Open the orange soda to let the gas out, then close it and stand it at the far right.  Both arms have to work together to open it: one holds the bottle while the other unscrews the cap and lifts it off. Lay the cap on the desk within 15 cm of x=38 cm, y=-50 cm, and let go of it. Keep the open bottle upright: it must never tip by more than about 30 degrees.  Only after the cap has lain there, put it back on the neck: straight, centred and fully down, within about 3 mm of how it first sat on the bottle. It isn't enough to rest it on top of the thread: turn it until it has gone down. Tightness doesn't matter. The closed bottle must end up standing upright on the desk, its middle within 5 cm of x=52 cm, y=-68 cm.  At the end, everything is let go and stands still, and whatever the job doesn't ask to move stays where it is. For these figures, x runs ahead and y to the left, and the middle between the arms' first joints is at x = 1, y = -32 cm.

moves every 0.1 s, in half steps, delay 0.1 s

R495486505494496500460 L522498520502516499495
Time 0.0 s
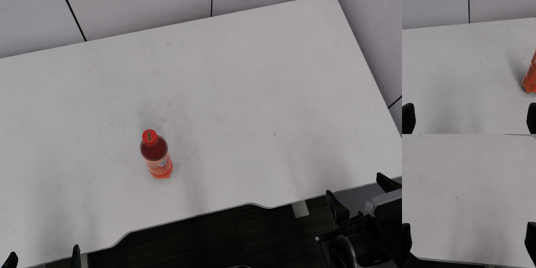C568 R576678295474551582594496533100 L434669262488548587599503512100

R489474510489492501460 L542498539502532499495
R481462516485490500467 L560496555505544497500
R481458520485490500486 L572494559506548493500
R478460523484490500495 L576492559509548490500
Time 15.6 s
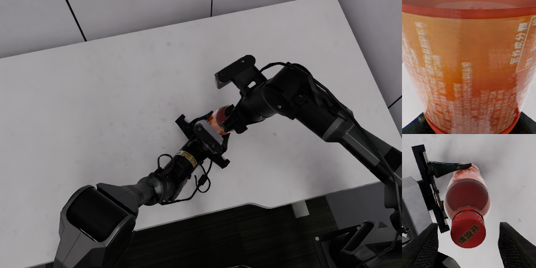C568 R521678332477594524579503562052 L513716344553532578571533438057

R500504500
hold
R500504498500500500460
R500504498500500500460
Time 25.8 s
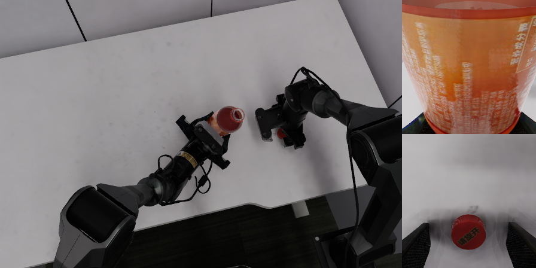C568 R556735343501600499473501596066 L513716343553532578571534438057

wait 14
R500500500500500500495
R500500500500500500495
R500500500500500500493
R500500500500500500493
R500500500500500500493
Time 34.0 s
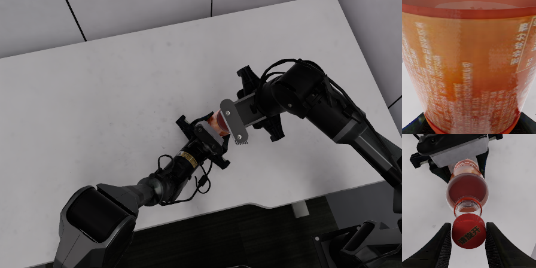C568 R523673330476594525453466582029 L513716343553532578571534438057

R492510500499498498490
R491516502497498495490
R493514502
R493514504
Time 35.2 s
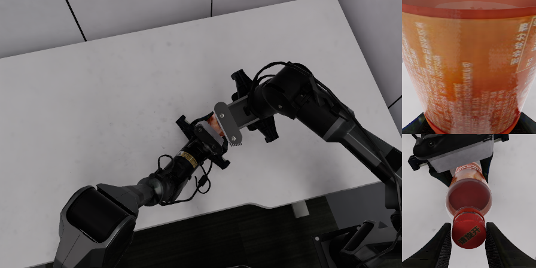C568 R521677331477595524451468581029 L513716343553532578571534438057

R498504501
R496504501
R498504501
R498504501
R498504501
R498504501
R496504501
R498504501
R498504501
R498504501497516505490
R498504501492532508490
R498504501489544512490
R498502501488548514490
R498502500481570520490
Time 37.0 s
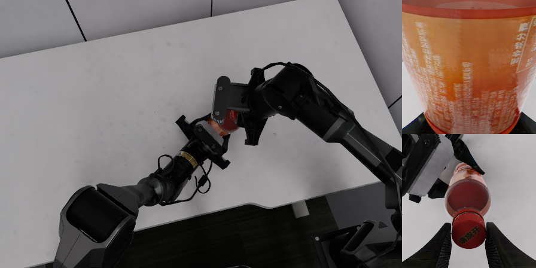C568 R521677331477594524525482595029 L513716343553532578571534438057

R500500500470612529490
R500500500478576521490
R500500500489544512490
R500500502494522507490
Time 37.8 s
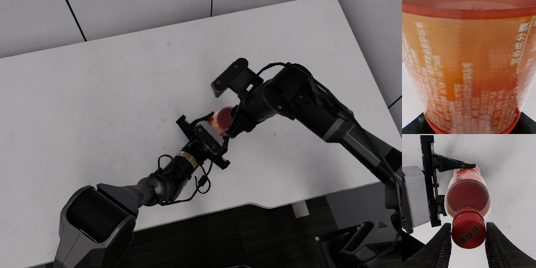C568 R521678331478595524566497575029 L513716343554532578570534438057

R498500501498506501490
R498500501498506501540
R498500501498506501540
R498498501500504502534
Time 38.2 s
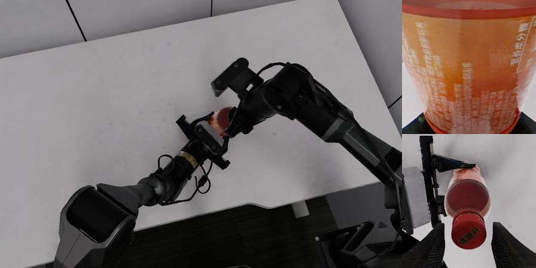C568 R521678331478595524567497574050 L513716343554532578570534438057

R500496502500502502514
hold
hold
hold
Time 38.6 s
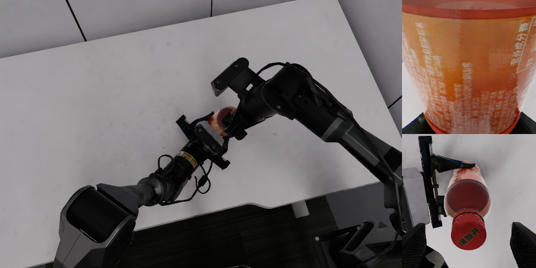C568 R521678331478595523568498573073 L513716343554532578570534438057

hold
R478494521506502510500 L492500508490500491490
R457492541513502516500 L486500515480500481490
R443492554517504521500 L483502516473500475490
R443492554517504521500 L483502516475500475490
R451494545514502518500 L486502513480500481490
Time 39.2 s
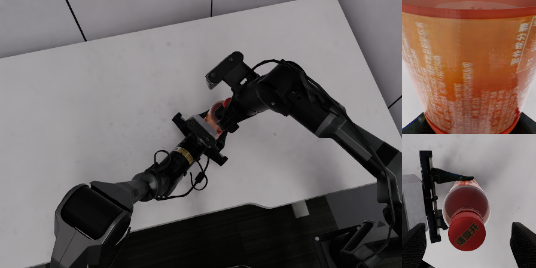C568 R516678337472592529569498572073 L511716345556534576574520436057

R467492531509502513500 L491502510488502491490
R473494526508502510500 L494502509491502494490
R474494522508502510500 L494502507493502494490
R474496522508500510500 L494502507493502494490
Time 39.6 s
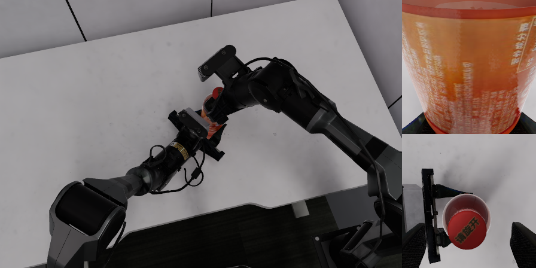C568 R511679341468589533570499571073 L510716347558535573576509436057

R476494521508500510500 L494502507493502494490
R479494519506500510500 L494502507495504497490
R481494518506502508500 L497502505497504497490
R481496518506502508500 L497502505497504497490
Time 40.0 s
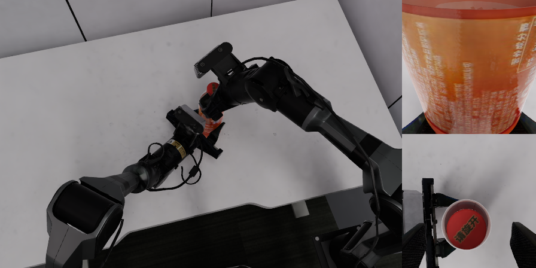C568 R508679344465586536570499571073 L509717348559536572577502436057

R479494517506500508500 L496500507497502497490
R484492513504500507500 L497500505
R488492507505500505500 L499500504
R492492506 L499502504
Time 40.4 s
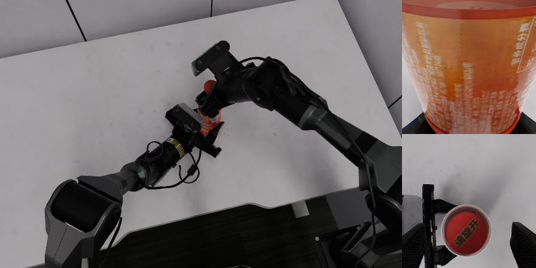C568 R506680346463585538570499571073 L508717348560537571576499435057

R493492504 L499502504
R493494502
R496494501 L499500504
R496494501
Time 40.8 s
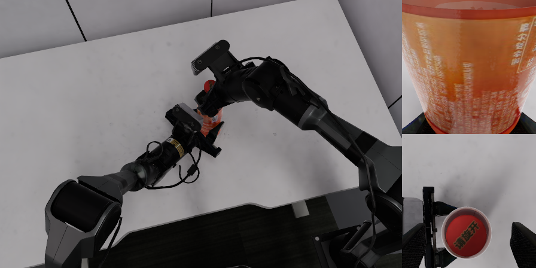C568 R506680346462584538571499571073 L508717348560537571576499435057

R496494501
R496494501
R496494501
R496494501
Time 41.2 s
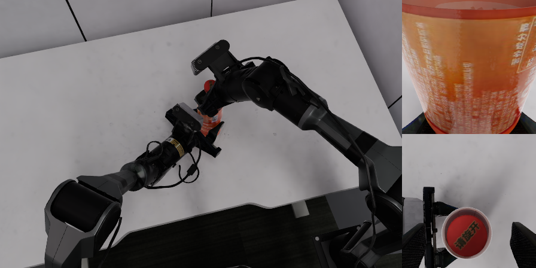C568 R506680347462584538571499571073 L508717348561537571576499435057

R496496501
R496496499
R498496500
hold
R498496501
R498496500
R498496500
R498496500
R498496500
R498496500
hold
R498496500500500500460 L500500500500500498540
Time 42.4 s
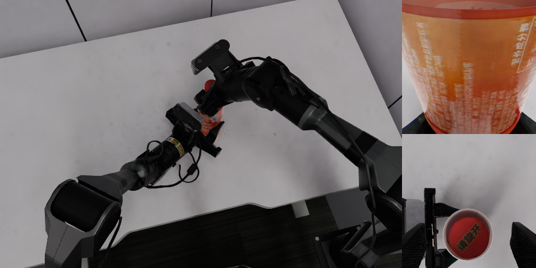C568 R506679347462584539571500571073 L508717348561537570576500435057

R498498501500500500460 L500500500500500500540
R498498501500500500460 L500498500500500498536
R500500500500500500460 L501482502505500497516
R500500500500500500469 L503474503507502496500
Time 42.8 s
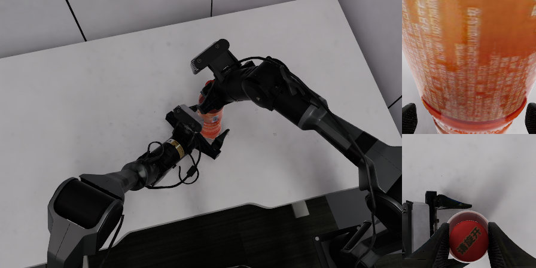C568 R505679347462584539571500571031 L508720347560540569576499435099

R500500500500500500469 L503474505507502496500
R500500500500500500469 L503472505507500496500
L503472505505500495500
L503470505507500496500
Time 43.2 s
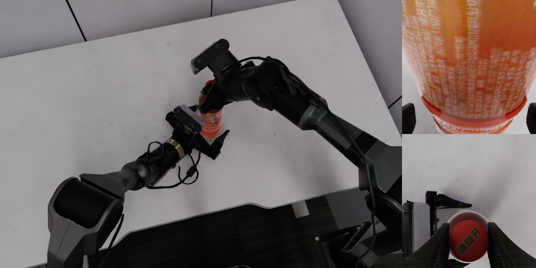C568 R505679347462584539571500571031 L508721347560540569575499434099

L503472505507500496500
L503470505507500496500
L503470505505500495500
L487452486506500493500
L471436468507500496500
L472432470508500494500
R503470503 L474424473510500492500
R509442506 L476422471510502492500
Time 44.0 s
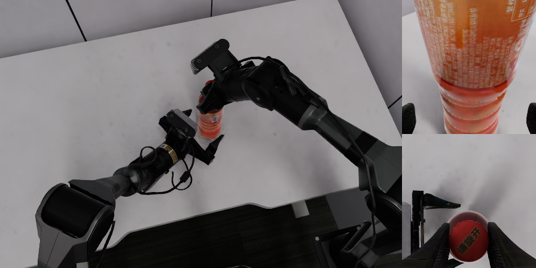C568 R505679347462584539571500571031 L504718343559542569576499435099

R512416509 L472420466510502492500
R532414529503506503490 L470418463510502492500
R548426547506512508490 L469418461510500492500
R557444552506516508490 L470424463510500492500
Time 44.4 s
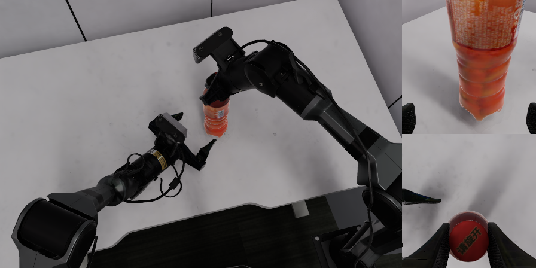C568 R510671350465586537573500568031 L498710336560541569575499434099

R562458555507518506490 L481440477508500494500
R564464556507520506490 L492456490508500494500
R563464559509520506490 L499464496507500496500
R548466547509514506490 L500468498507500496500
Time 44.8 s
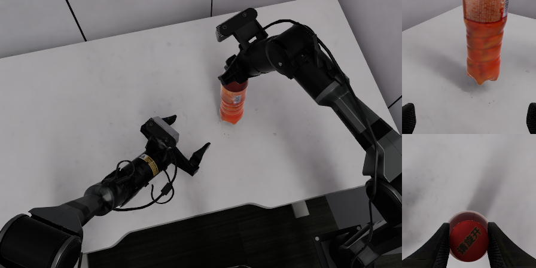C568 R521670359470586541580500559031 L495706333560540569575499434099

R548468547509514506490 L502466499507500496500
R553470553509516506490 L502466500507500496500
R561470559509520506490 L500466500508500494500
R547468549509516506490 L500466500508500494500
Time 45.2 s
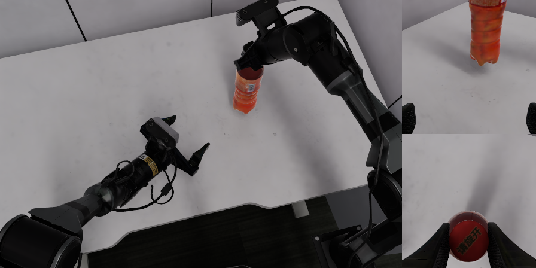C568 R529670365473586544585500553031 L495706333560541569576499435099

R549468550509516504490 L502466500508500494500
R555468553509516504490 L502466499508500494500
R563468559509520504490 L502466499508500494500
R552468548509516504490 L502466499508500494500
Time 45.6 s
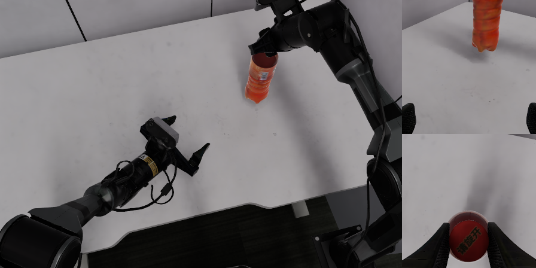C568 R538670373478586546590500544031 L495706333560541569576499435099

R552468548511516505490 L502464500508500494500
R557468552511518505490 L502464500508500494500
R565466560511520505490 L504470501508500494500
R554466549509516504490 L504476501507502496500
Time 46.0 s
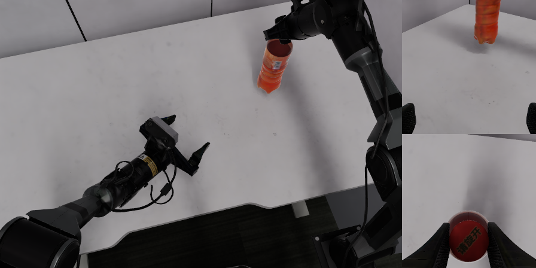C568 R548670382483585549594500534031 L495705333560540569576499435099

R554466549510516502490 L502476500507502496500
R557466552510518502490 L502476500505500495500
R566466558512520503490 L504476501505500495500
R556466547512518503490 L504476501505500495500
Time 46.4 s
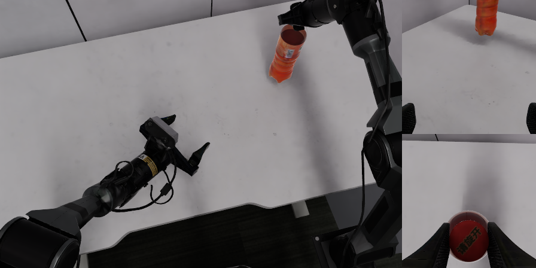C568 R557670390487585551597500525031 L495705333560540569576499435099

R557474545510518502490 L502476500505500495500
R555480543510518502490 L502476500505500495500
R543478534510514502490 L502476500505500495500
R529486522510510501490 L502476500505500495500
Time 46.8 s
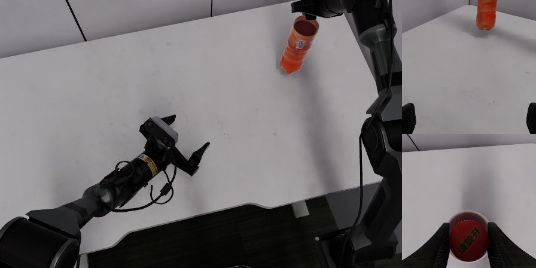C568 R565673396491585551599501516031 L495705333560540569576499435099

R515492512512504501490 L502478500505500495500
R507498506512502501490 L502482500505500497500
R505498503512502501490 L502488500
R506486501514502502490 L500490500
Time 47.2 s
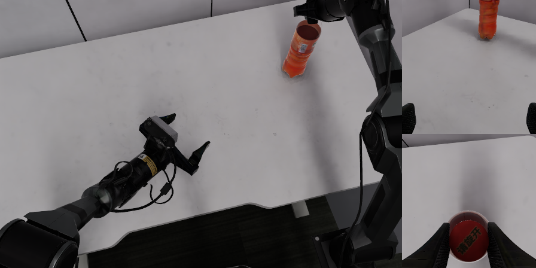C568 R566679397492586550599500515031 L495703333561538570576499435099

R506480501514502502490 L500492500
R505486503512502501490 L500492500
R505490503512502501490 L500492500
R505496505510502501490 L501492502
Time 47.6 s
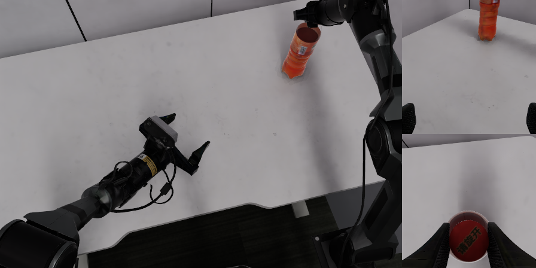C568 R567679395492585553599500514031 L495703333561538570576499435099

R505500505508500500490 L501492502
R505502505506500500490 L500494502
R505502505 L502494500
R505502505 L502494500
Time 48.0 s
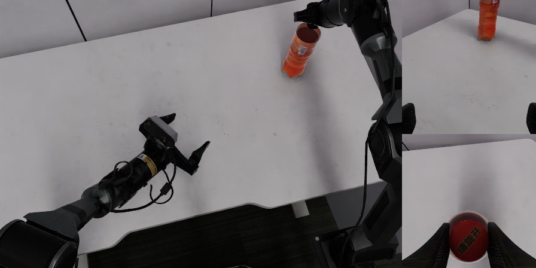C568 R567679395492583554599500514031 L495703333561538570576499435099

R505502505 L501492502
R505502505 L501494502
R505502505 L502494500
R505500505 L502494500
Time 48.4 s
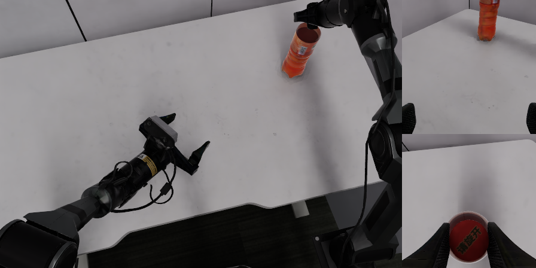C568 R567679395492583555599500514031 L495703333561538570576499435099

R505502505 L501494502
R505502505 L500492502
R505502503 L501492502
R505502503 L502494500
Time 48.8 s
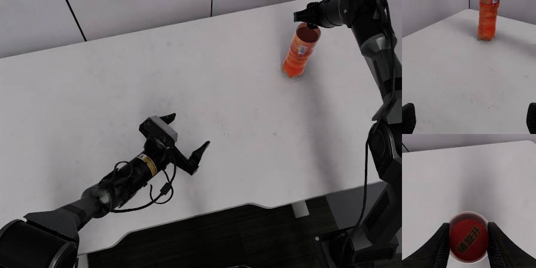C568 R567679396492583555599500514031 L495703333561538570576499435099

R505502503 L502494500
R505502503 L500494502
R505502503 L501494502
R505502503502502500540 L502494500
R503502503502502500540 L502494500
R504502501500502500540 L501494502
R503502495498500500536 L501492502
R504502493496500499521 L502494500
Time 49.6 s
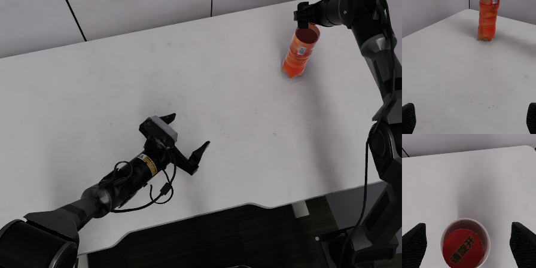C568 R567679397492581557599500514079 L495703333561538570576499435099

R503502495496500499509 L502494500
R501502494 L501492502
R501502494 L501492502
R501502494 L500494502
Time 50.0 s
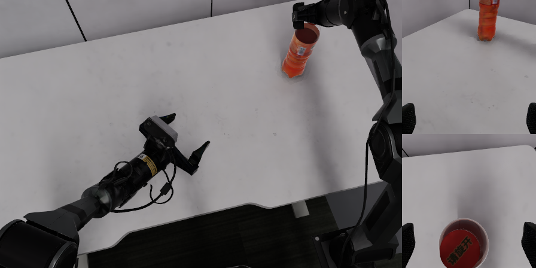C568 R567679397492581557599500514094 L495703333561538570576499435099

R501502494 L500494502
R501502494 L502494500
R506476467 L502492500
R511452439 L502494500
R514430419 L501494502
R515420415 L502494500
R511448441 L502494500
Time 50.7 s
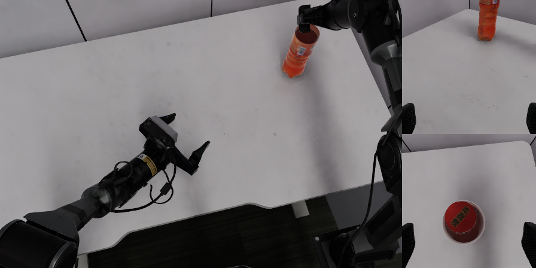C568 R568671389492582557599500514094 L495703333561538570576499435099

R506478467 L500494502
R502498484 L502494500
R501506490 L501492502
R500502492 L501494502
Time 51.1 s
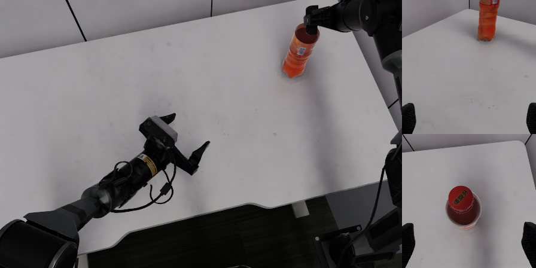C568 R569666384492582557599500513094 L495703333561538570576499435099

R500500492 L501494502
R500500492 L500494502
R500500494 L501492502
R500500494 L502494500
R500500494 L502494500
R500500494 L500492502
R500500494 L500494502
R500500494 L501494502
R499498496 L502494500
